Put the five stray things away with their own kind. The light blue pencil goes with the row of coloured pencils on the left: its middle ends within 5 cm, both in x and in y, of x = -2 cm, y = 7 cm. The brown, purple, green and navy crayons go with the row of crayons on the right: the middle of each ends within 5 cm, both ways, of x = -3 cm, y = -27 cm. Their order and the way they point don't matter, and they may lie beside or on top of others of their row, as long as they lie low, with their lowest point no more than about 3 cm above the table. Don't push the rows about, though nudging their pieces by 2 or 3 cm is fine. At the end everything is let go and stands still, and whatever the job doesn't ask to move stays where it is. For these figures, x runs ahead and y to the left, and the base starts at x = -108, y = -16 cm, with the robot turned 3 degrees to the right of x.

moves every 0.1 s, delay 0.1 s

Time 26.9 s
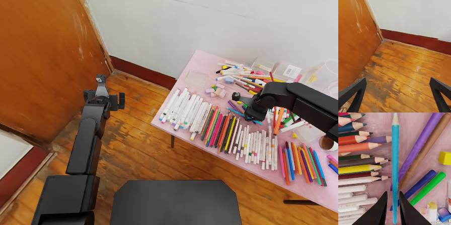C561 R582650325500600500552500585018e620568266 L432632345488552585599516504099e430609226

R501502497
R501502497
R501502497
R501502497
R501502497
R501502497
R500501498
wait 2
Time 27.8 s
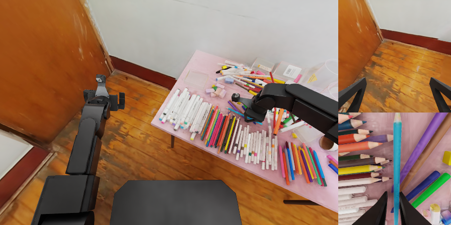C561 R582651324500600500553500585018e620569266 L432632345488552585599516504099e430609226

hold
R500500500500500500495
R500500500500500500495
R500500500500500500492
R500500500500500500494
R500500500500500500495
R500500500500500500495
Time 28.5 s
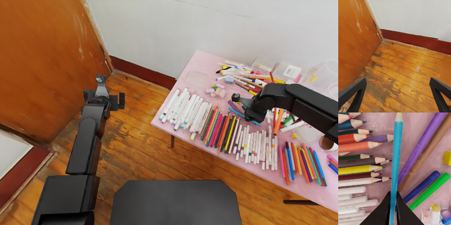C561 R582651324500600500553500585008e620569266 L432632345488552585599516504099e430609226

R500500500500500500495
R500500500500500500495
R500500500500500500495
R500500500500500500495
R500490500500500500506
R500480500
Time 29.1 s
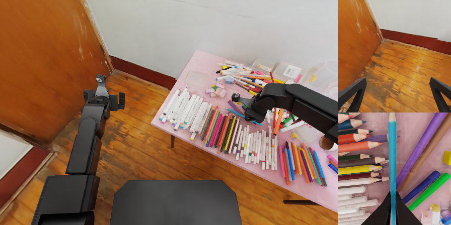C561 R582651324501600499552500585006e620569266 L432632345488552585599516504099e430609226

R490467499501507502500
R484458500502515501500
R484470500503508503500
R487486500503499504500
R497494499
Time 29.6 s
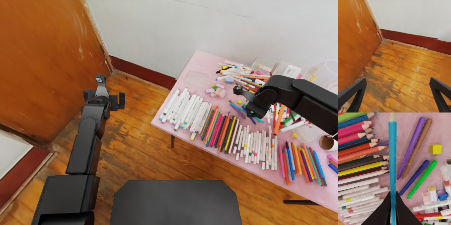C561 R579641323502600499564500577006e622568263 L432632345488552585599516504099e430609226

R500494500
R500494501
R500494501
R499495501
R498497501
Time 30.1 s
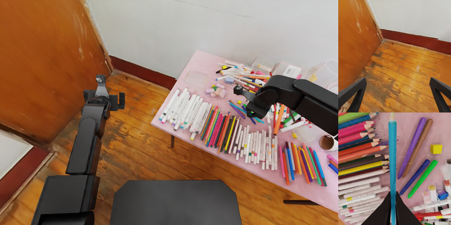C561 R579640323501600499563500577006e623567263 L432632345488552585599516504099e430609226

R499498501
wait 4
R496495499500508500500
R492490498500516500500
R482494494500517501500
R475500491500517501500e494508501
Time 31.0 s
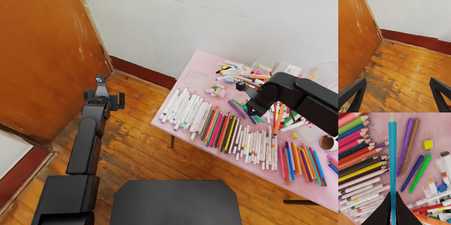C561 R578637323502600500576499565006e623568262 L432632345488552585599516504099e430609226

R469503490500517502500e491508505
R468502489499515501500
R468501491500516502500
R468503489500516502500
R471503489500517501500e487509509
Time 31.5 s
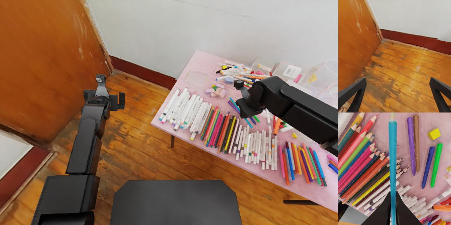C561 R569637319501600500594499534006e619573262 L432632345488552585599516504099e430609226

R472501493501517501500e487505514
R472499493500515500500
R469499495501516501500
R468502493501515501500
R471505490500516500500e480507515
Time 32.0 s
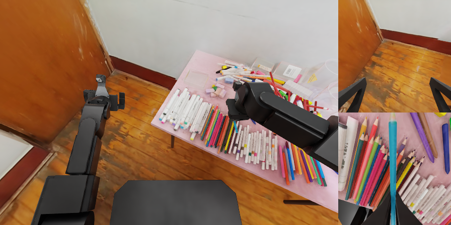C561 R558637316500600501600500498006e612579265 L432632345488552585599516504099e430609226

R473509488499517500500e480505517
R474506493500515500500
R479501501501508501500
R484506500501507501500
R491510499501511499500e487504507
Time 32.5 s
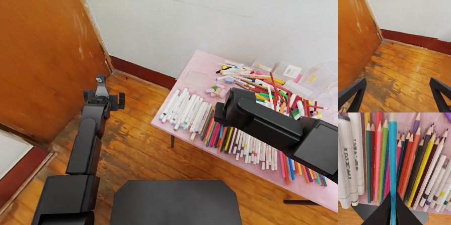C561 R548640311499600499596501471006e603583269 L432632345488552585599516504099e430609226

R490512497500512499500e486505506
R492508498499505499500
R494506503
R499509502
R499511501499502499500
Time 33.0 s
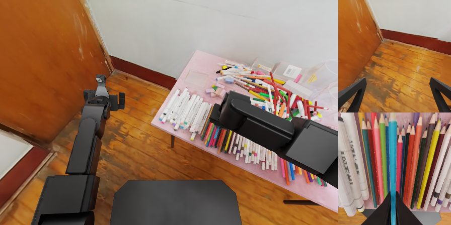C561 R546642311499600501592501460006e600585270 L432632345488552585599516504099e430609226

R497513498
R497512499
R498509498
R499507498
R498505499
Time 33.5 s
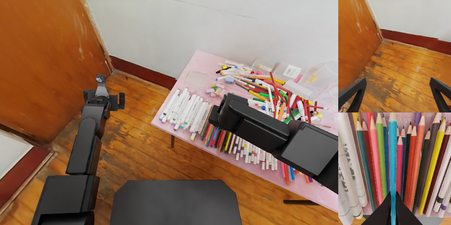C561 R546646311500600500591501459006e599587269 L432632345488552585599516504099e430609226

R498504499
R497504499
R497504499
R498503499
hold
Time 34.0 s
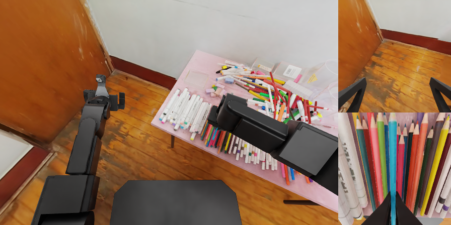C561 R545646311499600500591500458006e598587269 L432632345488552585599516504099e430609226

hold
hold
hold
R500499500500500500527
R500498500500500500527
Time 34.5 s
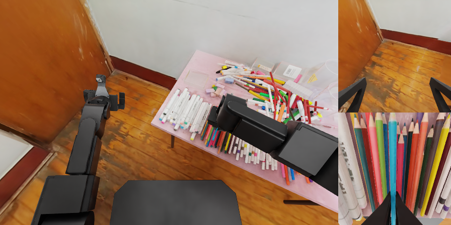C561 R545647311500600499591500458010e598587269 L432632345488552585599516504099e430609226

R500490500500498500518
R500481501501496500500
R507474510502488500500
R516471519503482500500
R525477522503482498500e528462516
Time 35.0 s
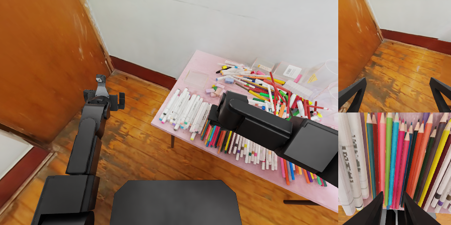C561 R546642312499600498595500469031e601583272 L432632345488552585599516504099e430609226

R525485520502482499500e525463513
R526488522502482498500
R528492521501483499500
R530497521500484498500
R534498522500485497500
